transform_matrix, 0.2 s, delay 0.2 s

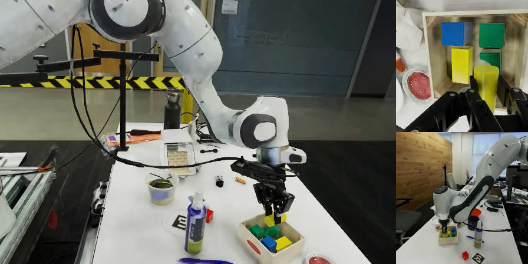R 710 59 81, 10 -28 -95, -35 89 -30, 29. Camera 354 -507 607, 18 90 -41, 98 -15 9
matrix: -0.932 -0.346 0.103 0.710 -0.361 0.890 -0.279 0.059 0.005 -0.297 -0.955 0.081; gripper: 0.029

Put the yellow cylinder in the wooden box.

matrix: -0.919 -0.376 0.117 0.705 -0.393 0.879 -0.268 0.056 -0.002 -0.293 -0.956 0.064; gripper: 0.000
